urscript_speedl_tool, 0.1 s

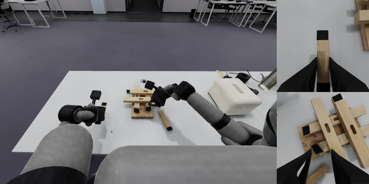R 80 515 416, -53 82 21, 37 0 93, 47. L -203 523 340, 4 82 57, 100 0 -7, 27. Base. Camera 613, 0 72 69, 100 0 0

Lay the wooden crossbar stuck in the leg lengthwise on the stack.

speedl(in_tool([-0.067, -0.011, -0.067, -0.28, 0.03, 0.35]), a=5) # right
rq_move(125) # right
speedl(in_tool([0.072, 0.146, 0.045, 0.03, -0.04, -0.10]), a=5) # left
rq_move(214) # left
set_base([0.000, 0.001, 0.01])
